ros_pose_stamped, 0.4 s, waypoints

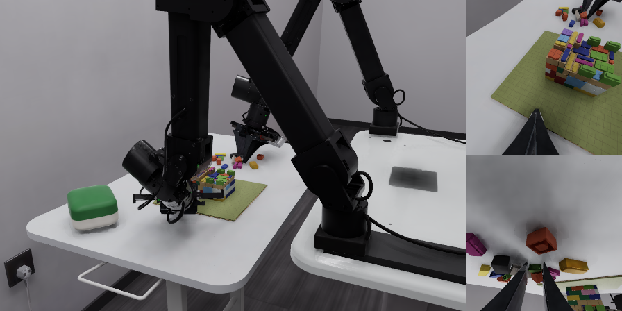R 341 -158 14, 20 35 -91, -87 49 -1, 19. L 346 155 16, 33 -75 -57, -91 -41 1, 0. Camera -72 841 409, 38 -86 -34, -91 -40 0
right_pose: {position: {x: 0.3405, y: -0.1575, z: 0.0141}, orientation: {x: -0.496, y: 0.843, z: 0.103, w: 0.181}}
right_gripper: {position: 0.0193}
left_pose: {position: {x: 0.3461, y: 0.1551, z: 0.0163}, orientation: {x: 0.746, y: -0.477, z: 0.388, w: 0.257}}
left_gripper: {position: 0.0000}

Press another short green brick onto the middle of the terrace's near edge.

right_pose: {position: {x: 0.3406, y: -0.1576, z: 0.0140}, orientation: {x: -0.498, y: 0.843, z: 0.102, w: 0.177}}
right_gripper: {position: 0.0103}
left_pose: {position: {x: 0.3459, y: 0.1550, z: 0.0160}, orientation: {x: 0.744, y: -0.477, z: 0.391, w: 0.259}}
